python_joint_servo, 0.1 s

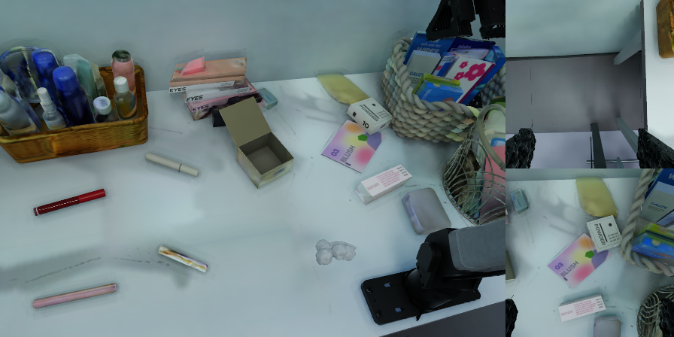R joints -14 76 99 -84 -7 -11, 277 -442 312, 50 1 -87, -1 -100 -1, 94. L joints 10 75 96 -85 6 11, 265 432 295, 43 -1 -90, -4 -100 0, 69. Camera -86 -8 574, 53 -24 -81, -23 -96 13
right.servo_j([-0.240, 1.332, 1.735, -1.459, -0.120, -0.200])
right.gripper.move(0.094)
left.servo_j([0.172, 1.318, 1.676, -1.487, 0.097, 0.190])
left.gripper.move(0.069)

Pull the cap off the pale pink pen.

left.servo_j([0.055, 1.228, 1.557, -1.465, 0.066, 0.236])
left.gripper.move(0.059)
